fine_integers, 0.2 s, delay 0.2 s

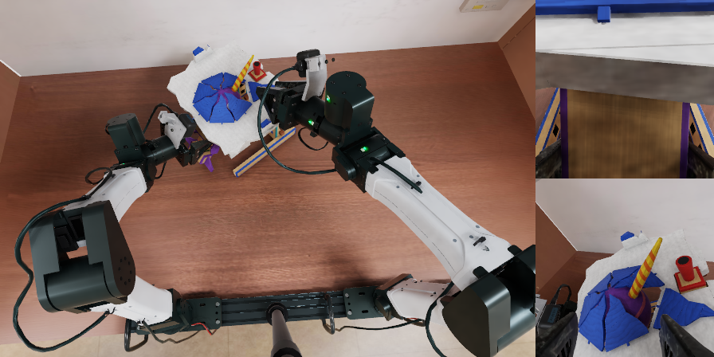R 425 2 302, 71 66 -24, 52 -73 -44, 49. L 432 173 132, 54 -77 -34, -82 -57 -3, 63. Camera 72 31 786, 32 -2 -95, -7 -100 0
42454,155,30225,-20224,-2746,-13039,4911,43210,17329,13210,19568,-10455,13973,6307

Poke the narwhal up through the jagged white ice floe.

42452,153,30207,-20235,-2747,-13030,4999,44102,16462,12891,18759,-9207,14532,2218
